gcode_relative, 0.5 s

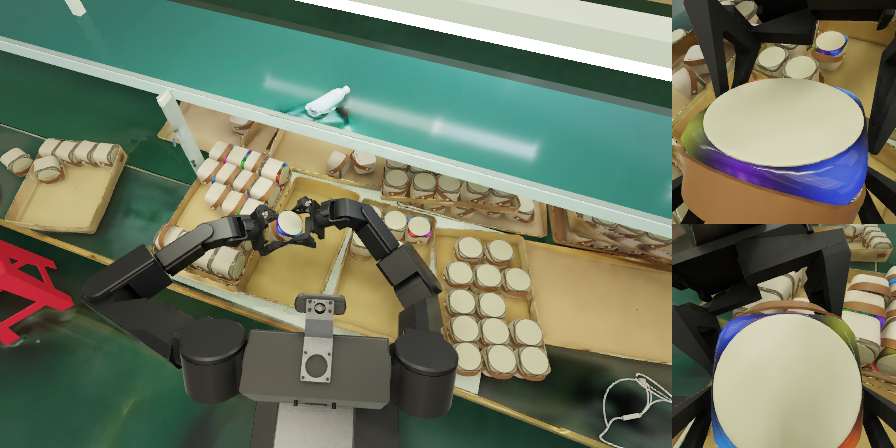R 430 120 288, -7 89 -46, 100 8 0, 99. L 424 158 276, 40 -70 -59, -91 -38 -17, 91. Camera -130 -40 1279, 50 3 -86, 6 -100 0

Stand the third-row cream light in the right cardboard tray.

T1 G91 G1 X-0.6 Y0.8 Z0.4 A0.2 B0.0 C0.2 S42.8
T2 G91 G1 X0.0 Y0.0 Z0.0 A0.0 B0.0 C0.0 S50.2
